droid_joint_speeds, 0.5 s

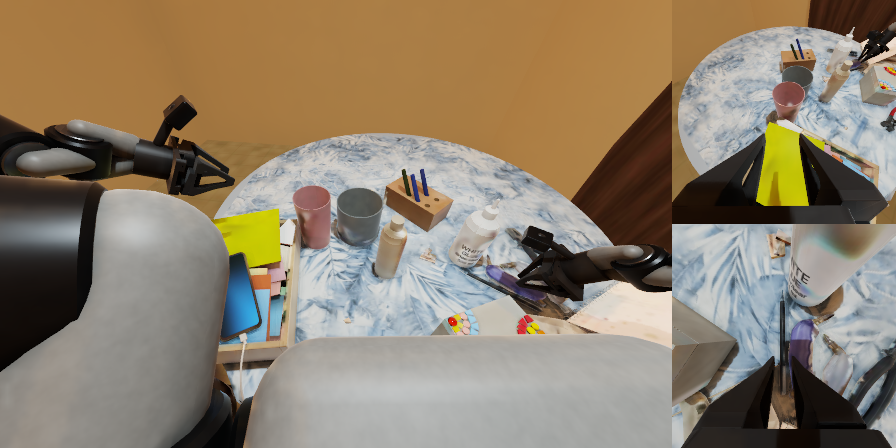R joints -86 83 -118 -95 49 0 -30, 330 -362 71, 29 35 -89, 78 -63 0, 20. L joints -31 121 -34 -127 75 -7 -49, 445 282 291, 43 -69 -58, -85 -53 0, 41. Torso joints 562. Base. Camera 66 61 540, 69 1 -72, -1 -100 -2

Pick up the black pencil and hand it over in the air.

[0.15, 0.06, 0.17, -0.04, -0.04, 0.01, 0.01, 0.77, 0.00, 0.00, 0.00, 0.00, 0.00, 0.00, 0.00, 0.54, 0.000, 0.000, 0.000, 0.000]
